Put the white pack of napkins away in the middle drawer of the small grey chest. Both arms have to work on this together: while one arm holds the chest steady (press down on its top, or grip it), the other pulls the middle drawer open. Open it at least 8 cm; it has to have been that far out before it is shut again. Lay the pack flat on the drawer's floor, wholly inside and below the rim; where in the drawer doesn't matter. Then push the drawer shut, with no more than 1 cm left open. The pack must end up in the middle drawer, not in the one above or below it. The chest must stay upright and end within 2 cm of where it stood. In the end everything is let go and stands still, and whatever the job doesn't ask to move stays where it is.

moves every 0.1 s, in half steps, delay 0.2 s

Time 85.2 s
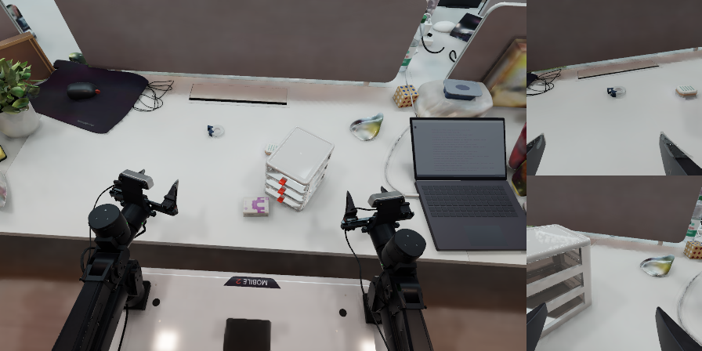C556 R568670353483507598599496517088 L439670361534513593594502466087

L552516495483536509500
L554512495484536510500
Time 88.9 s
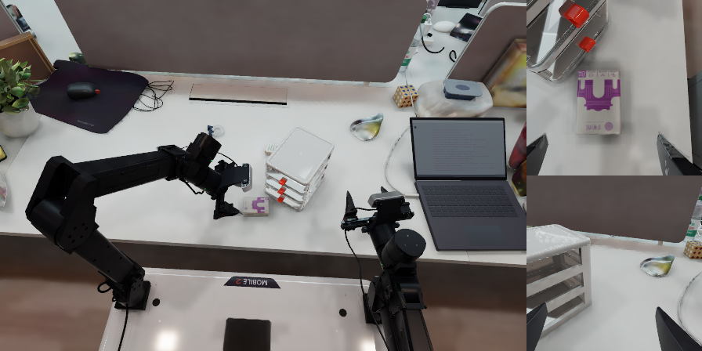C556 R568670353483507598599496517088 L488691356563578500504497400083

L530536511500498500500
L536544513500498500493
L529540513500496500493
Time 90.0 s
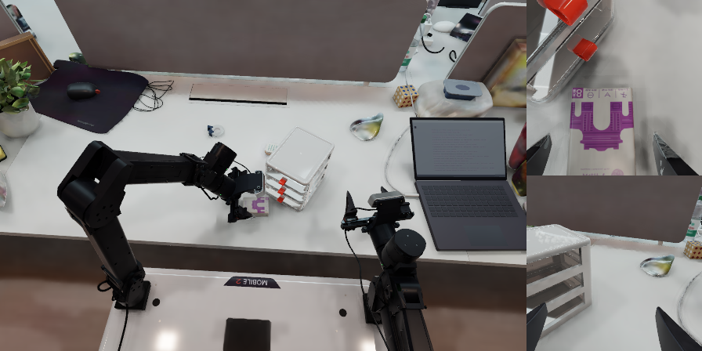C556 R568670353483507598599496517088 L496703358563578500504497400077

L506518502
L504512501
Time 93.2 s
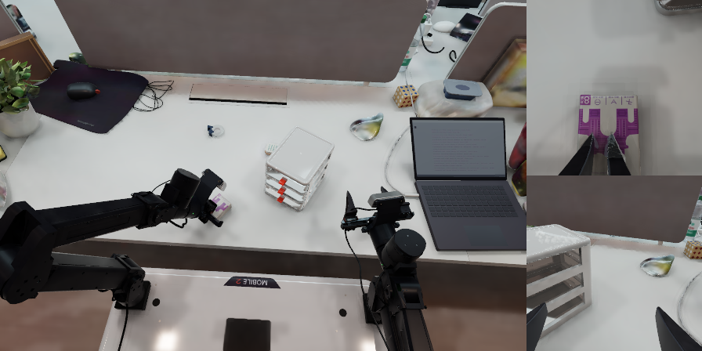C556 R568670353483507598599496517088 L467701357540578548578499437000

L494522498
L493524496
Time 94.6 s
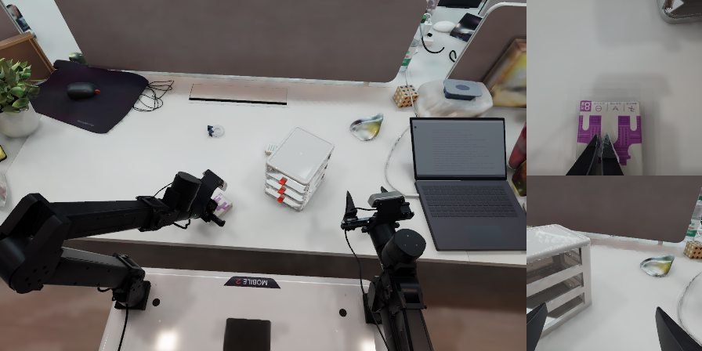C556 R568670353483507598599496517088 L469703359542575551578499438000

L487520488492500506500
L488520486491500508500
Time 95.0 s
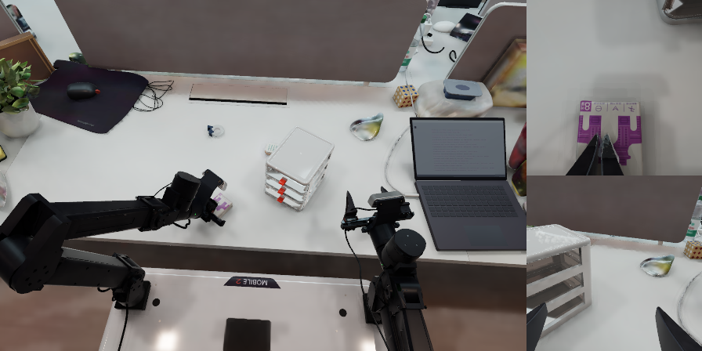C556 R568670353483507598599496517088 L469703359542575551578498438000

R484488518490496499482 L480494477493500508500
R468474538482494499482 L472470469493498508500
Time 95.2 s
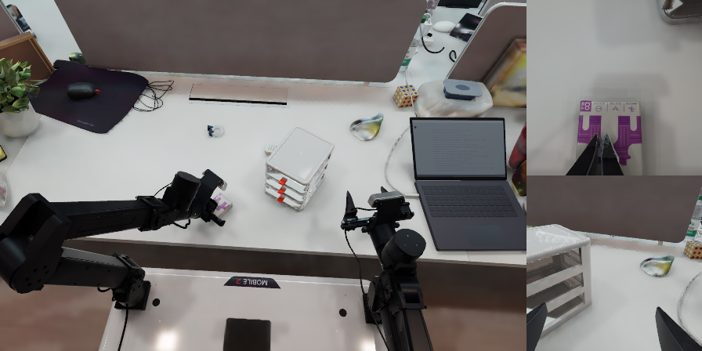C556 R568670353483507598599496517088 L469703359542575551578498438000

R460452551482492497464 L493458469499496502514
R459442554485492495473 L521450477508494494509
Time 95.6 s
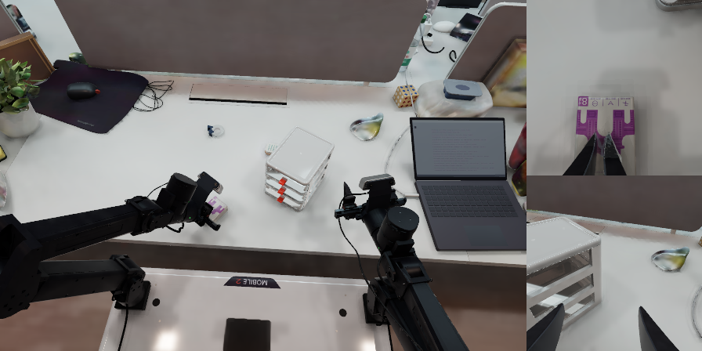C556 R561666361479523595597497523047 L467697352539577550579500439010

R458476548476492495480 L568476504519486485510
R458478548476492495488 L577480508522484482506
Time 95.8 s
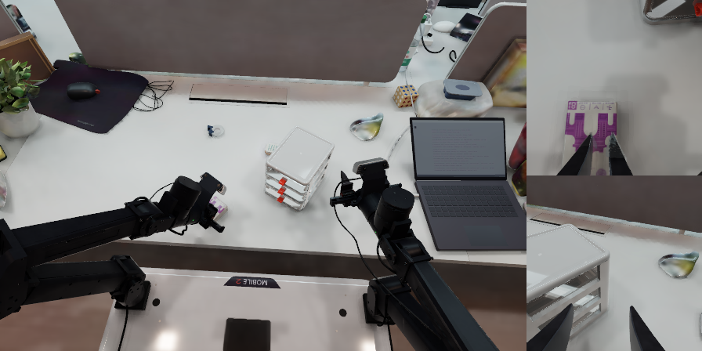C556 R557662365476530592597497526038 L471695351540575553580500440013

R458482548476492495484 L579472513523486480513
R458488548476492495485 L582466512523488480513
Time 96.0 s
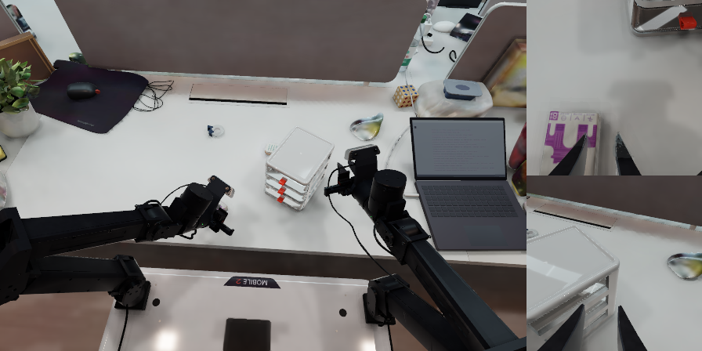C556 R552661370474538589596497529027 L478695350540571558582501443019

R459490546476492495491 L582462512523490480507
R460494542476492495494 L576460510523494480512
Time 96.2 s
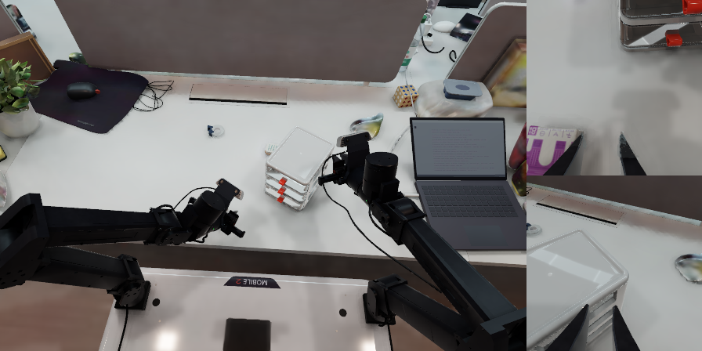C556 R549660375472545585595498532013 L485694350541566563583502444030

R464498537478494496495 L569460508520496481512
R468502530480494496500 L560462508518498482507
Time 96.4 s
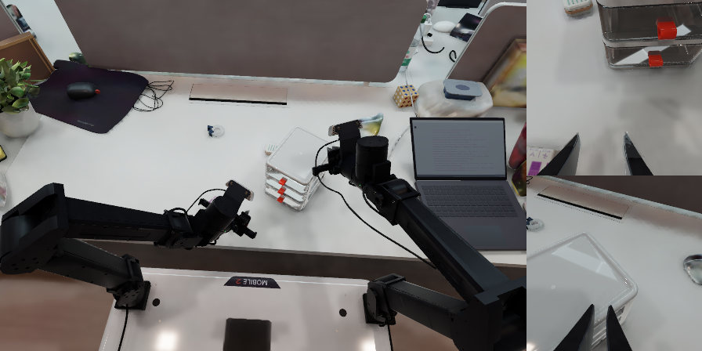C556 R546659378472550582594498534010 L490693351542562567584502445033

R474500525485494495500 L550466507515498486500
R480498517490496497500 L538472507512498489500
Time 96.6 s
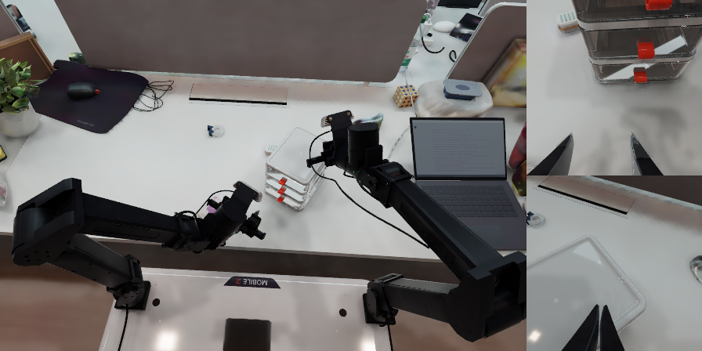C556 R542660383472558576593499536005 L497691351545555570584502445042

R483498514492496498496 L531474507510498488507
R484498512494496500500 L527476506509500490507
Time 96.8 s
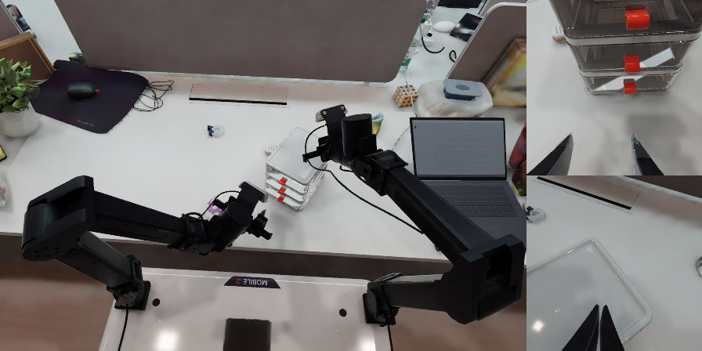C556 R540660385472561574593499537005 L500689351546553572584502445042

R486498511494496500500 L525476506509500490500
R485498508494496500500 L524476505509500492500
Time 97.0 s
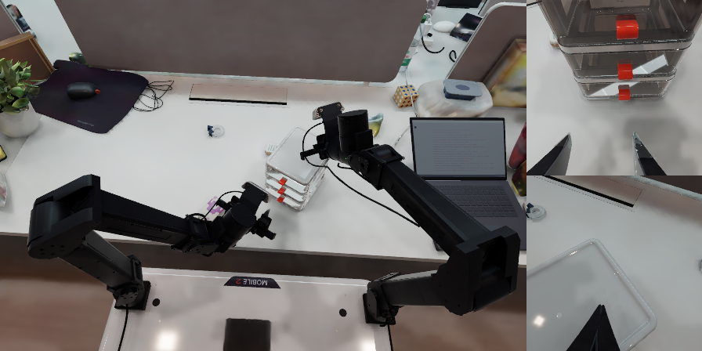C556 R539660386472563572593499537000 L502689351547551572584501445048

R487496509496496499500 L524476505509500492500
R487496509496496499500 L524476505507500492500
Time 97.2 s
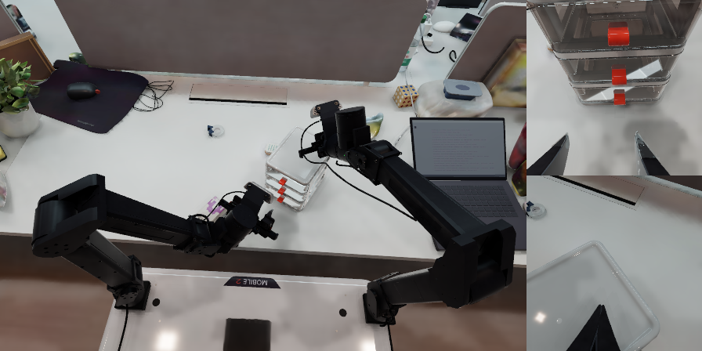C556 R538661387471565571593500538000 L504688351548549573583501445048

R487496509496496499500 L522478504507500492500
R490496505 L517480505506498493500
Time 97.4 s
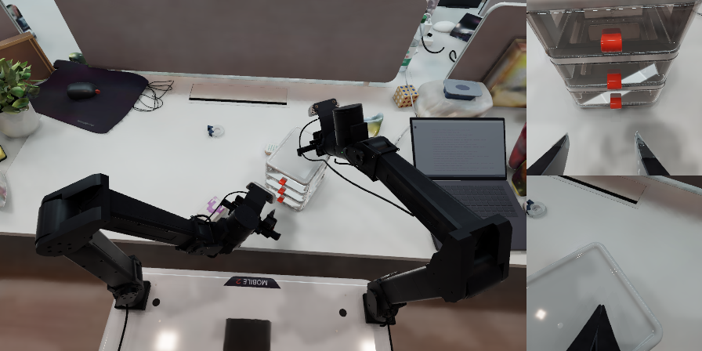C556 R538661388471566570592500538000 L505688351548548573583501445048

R494494500 L511482505506498493500
R494492498 L507482506504498495500
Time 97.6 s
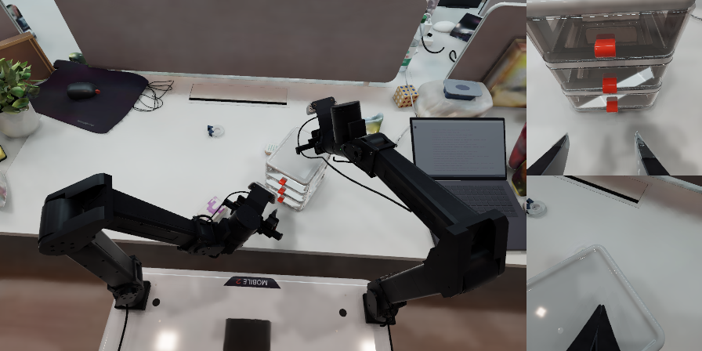C556 R537661389471567569592500539000 L507687351549547574583501444048

R494492500 L507484506504500495500
R496492499 L505486504
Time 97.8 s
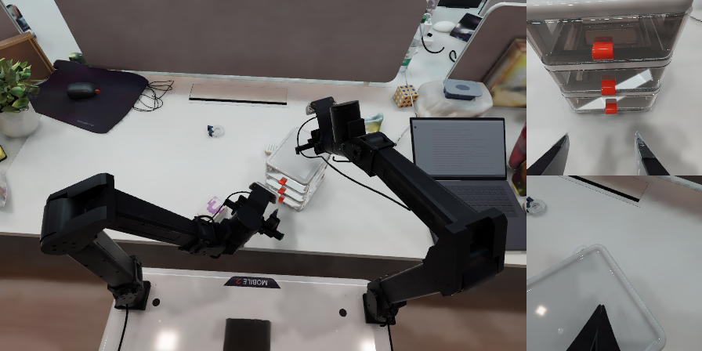C556 R537661389471567568592500539000 L507687351549547574583501445048

R496492499 L507484504504500495500
R496494499 L505488504
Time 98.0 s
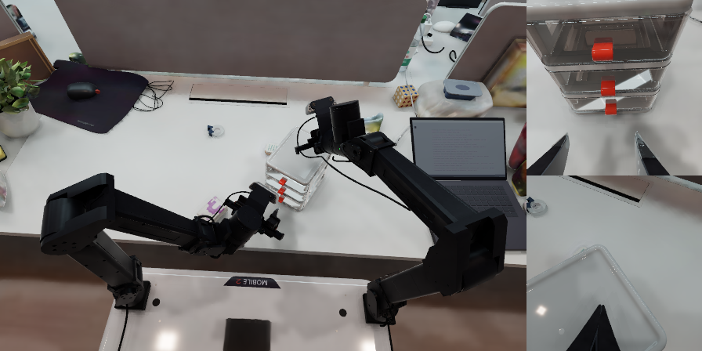C556 R537661389471567568592500539000 L507687351549546574583501445048

R498496499 L503490503
L501494502
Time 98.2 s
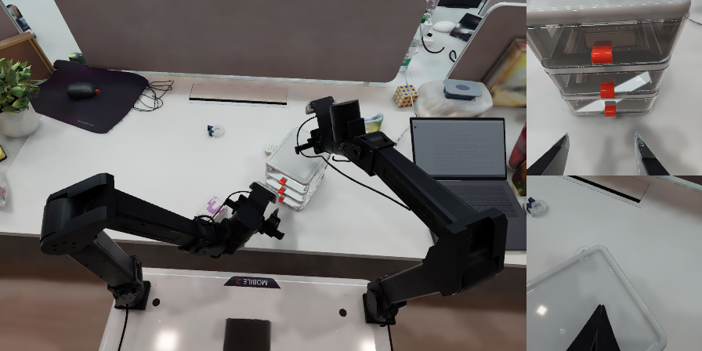C556 R536661389471567568592500539000 L508686351549545574583500444048

hold
hold
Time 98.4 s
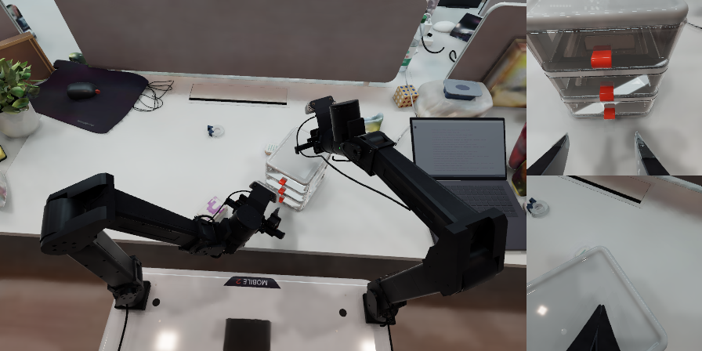C556 R536661389471567568592500540000 L508686351550545574583500445048

hold
hold
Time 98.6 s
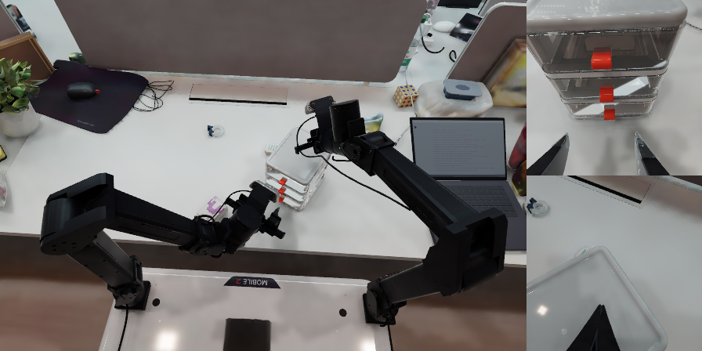C556 R536661389470567568592500540000 L508685351550545575583500445048

R498518499 L509508513500498500500
R494538498 L519514527
R494532498 L515514519
R497518503 L518512518498500499493
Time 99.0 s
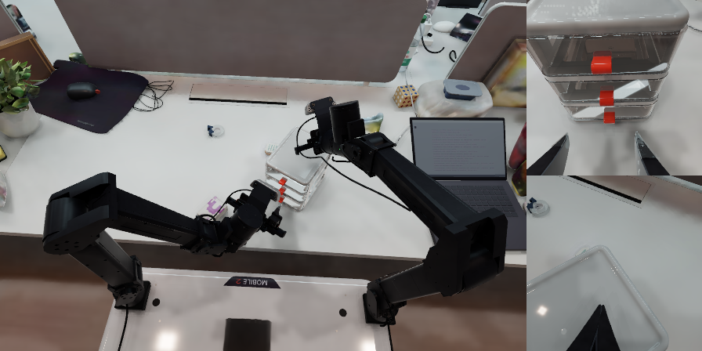C556 R536664388470567568592500540000 L509686354548544576584500446048

R500514506 L521512519498500499493
R501518502 L519514520
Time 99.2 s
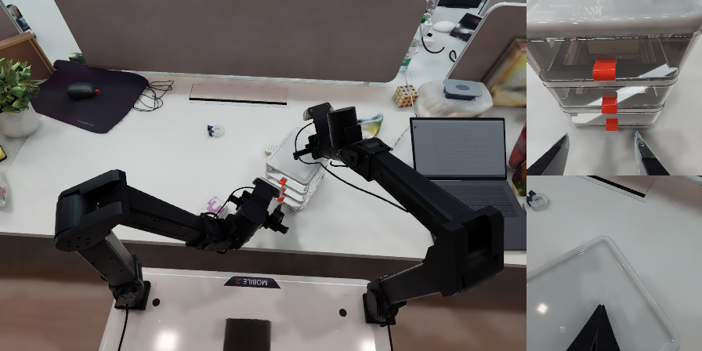C556 R535665388470567568591500541000 L510687356548544576584500446046

R501518502 L516512515
R501512502 L512510510
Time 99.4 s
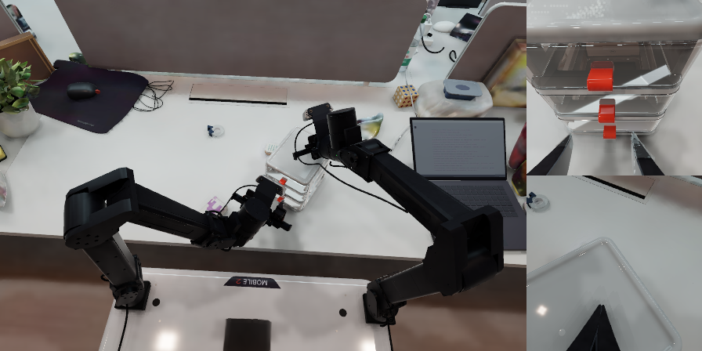C556 R535667388470567568591500541000 L512688358547544576585500447042

R501512502 L510508509
R501514502 L510506509
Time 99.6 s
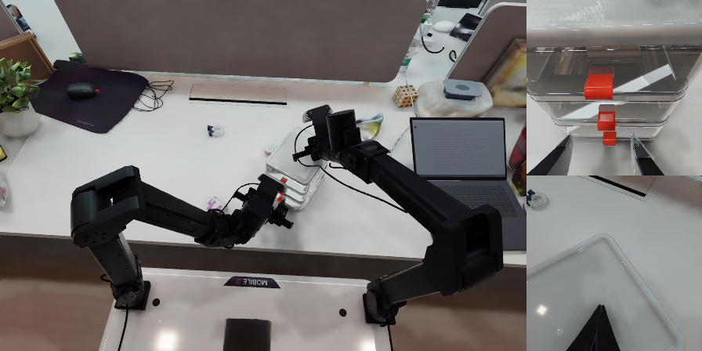C556 R535667388470567568591500541000 L513688360547544576585500447042

R501516502 L512506510499502502495
R501516502 L512508510
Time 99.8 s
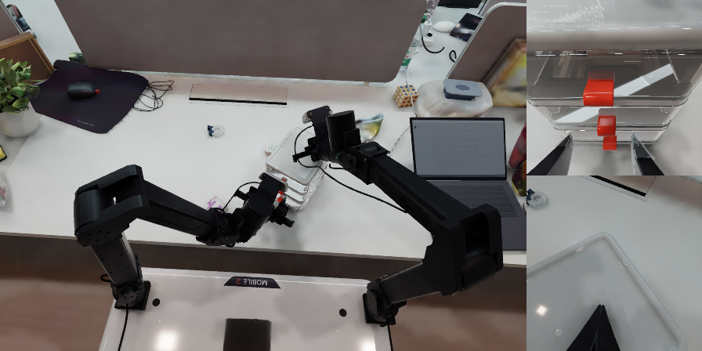C556 R535668388470566568591500541000 L513689360547544576585500447042

R501514502 L510508509
R504514501 L508506502498502499463
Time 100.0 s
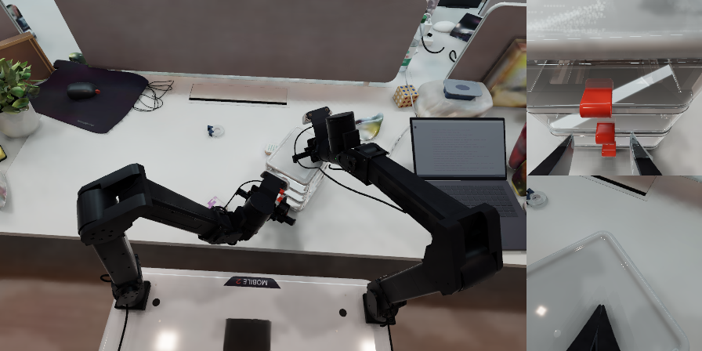C556 R535668388469566569591500541000 L514689362547544577585500448038

R504514499 L504506499498502499463
R502514499 L503506497498502499477
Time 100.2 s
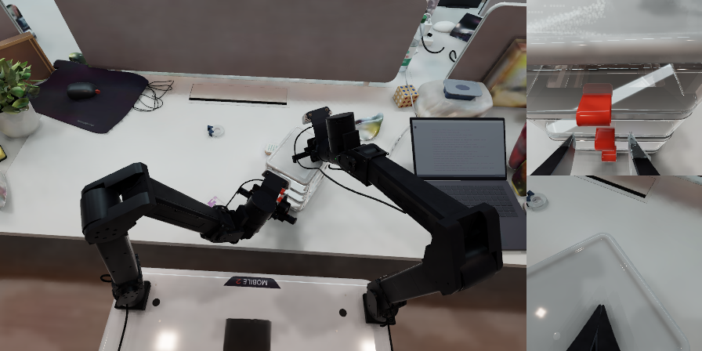C556 R535668389469565569591500541000 L515689363547544577585500448023

R504514499 L503506497498502501486
R504514499 L502506499498502501486
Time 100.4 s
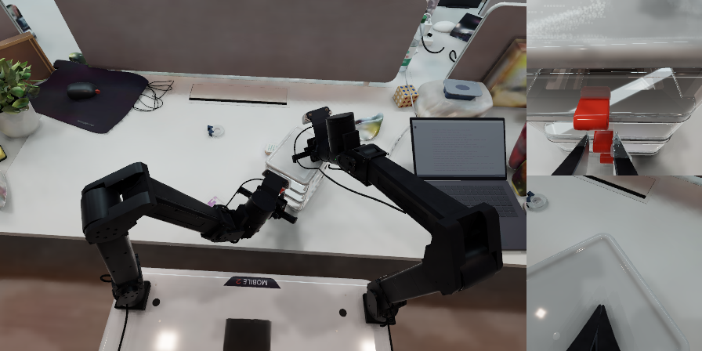C556 R535668389469565569591500541000 L515689363547544577585500447015

R503514497 L502508499498502501486
R503514497 L501508496
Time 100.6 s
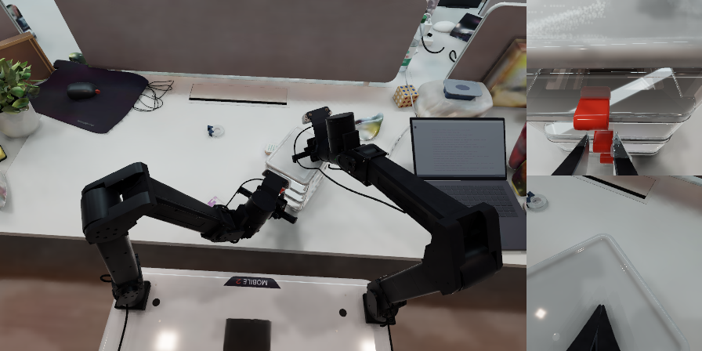C556 R535668389469565570591500540000 L515689363547544577585500447015

R503512497 L501506496
R502512494 L501506498
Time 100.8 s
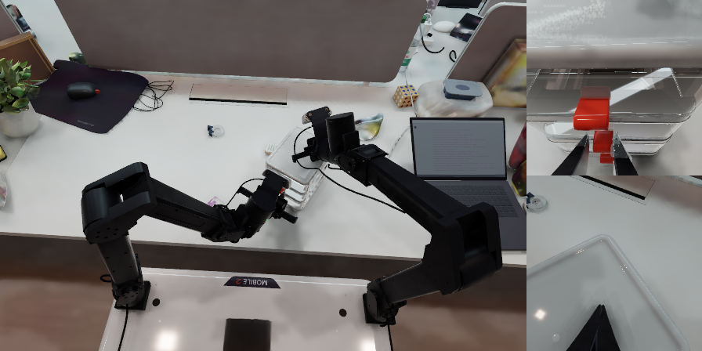C556 R535668389469565570591500540000 L515689363547544577585500448015

R502510494 L501506498
R502512494 L501506496
R502512494 L501506496
R501510496 L501504498
R502510494 L501504498
R502510494 L487506475
R502510494 L473506452
R502510494 L461506436
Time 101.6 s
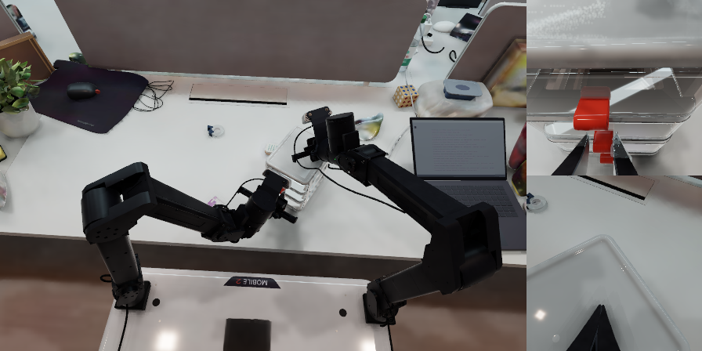C556 R535669389469565570592500540000 L515689363547544576585500447015

R502510494 L458504431
R502510494 L465504442
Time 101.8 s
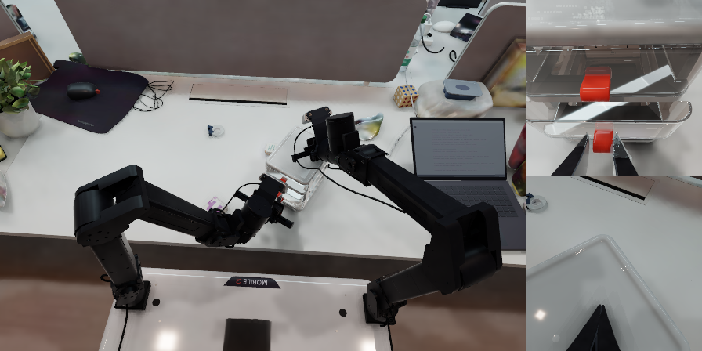C556 R535669389469565570592500540000 L512689358548544576585500447015

R502510494 L468504447
R502512494 L469504451
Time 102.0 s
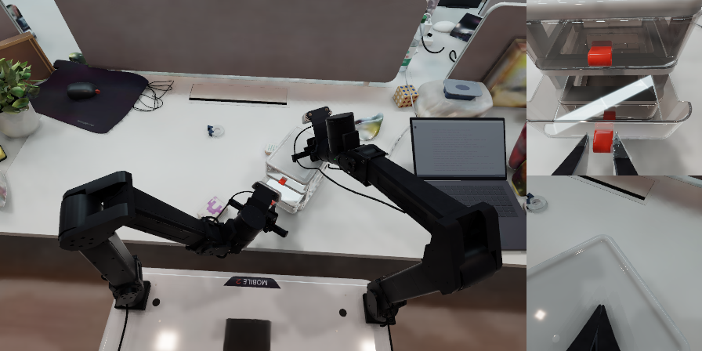C556 R535668389469565570592500540000 L508689352547544576585500447015

R502510494 L472504454
R502510494 L478504462
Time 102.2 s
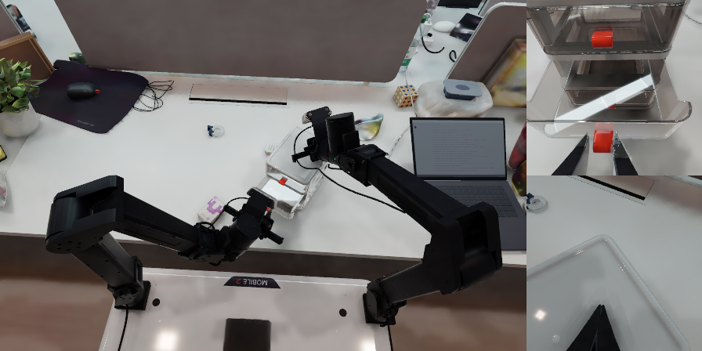C556 R535668389469565570592500540000 L505689348547544576585500447015

R502510494 L485504473
R502510494 L488504478
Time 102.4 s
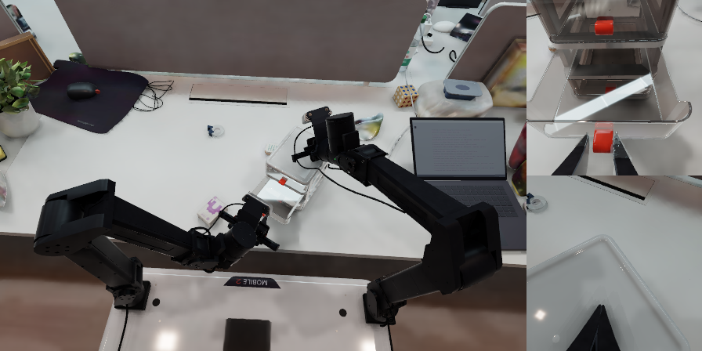C556 R535668389469564570592500540000 L503689344547544577585500447015

R502510494 L487504479
R502510494 L487502479
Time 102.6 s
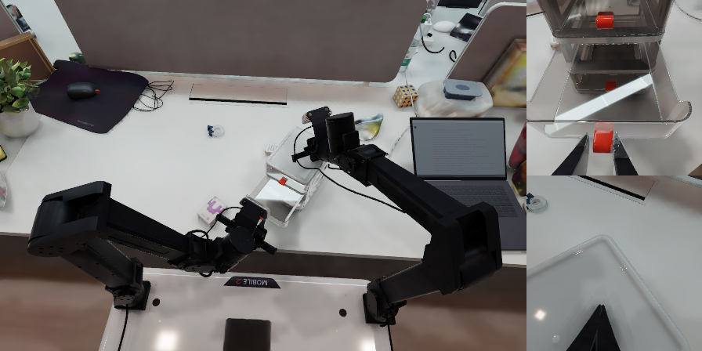C556 R535668389469564570592500540000 L502689342547544577585500448015

R502510494 L489504480
R502510494 L489504482
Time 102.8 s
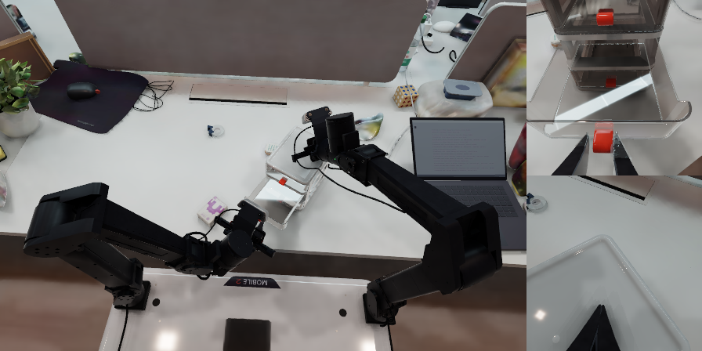C556 R535669389469564570592500540000 L501689340547544577585500447015

R502510494 L489502482
R502510494 L490502484
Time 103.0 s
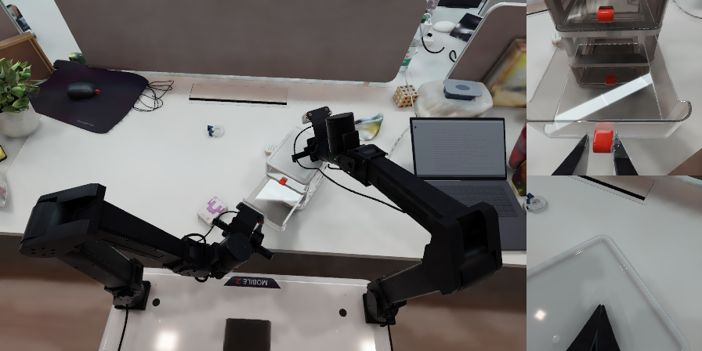C556 R535668389469564570592500540000 L500689339547543577585500447015

R502510494 L493502489500500500530
R502510494 L496502493500500500530
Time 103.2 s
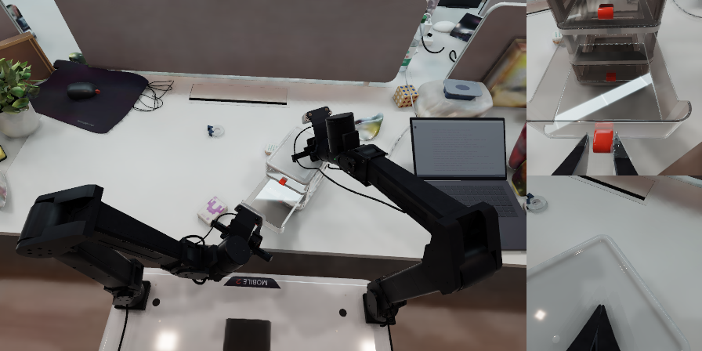C556 R535669389469564570592500540000 L499689338547544577585500447015

R504510495 L497500497500500500523
R502510494 L496492507503496497505
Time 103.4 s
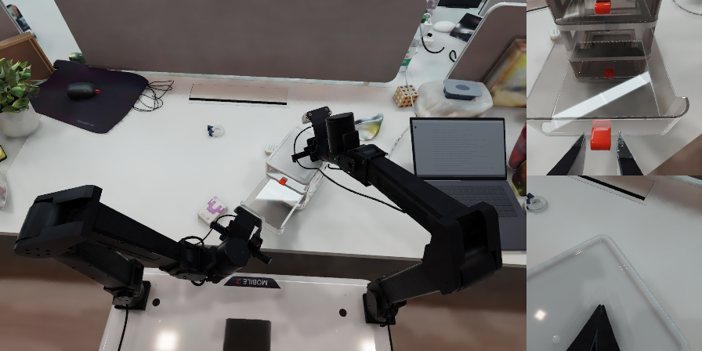C556 R535669389469564570592500540000 L499690336549546574583501445039

R502510494 L496490507503494497500
R504510495 L496488507505494497500
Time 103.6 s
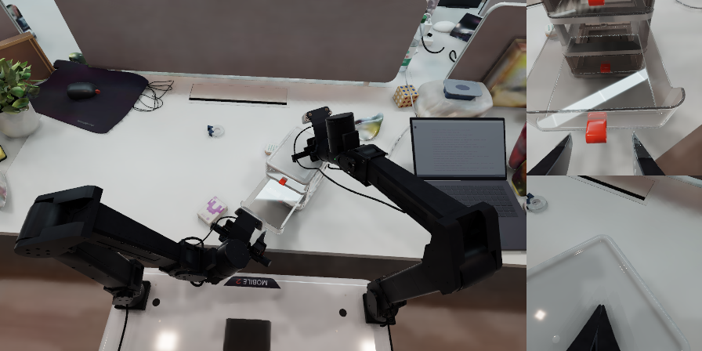C556 R535669389469564570592500540000 L499691336549546574583501444043

R504510495 L496488507505494497500
R502510494 L498490506503496497500
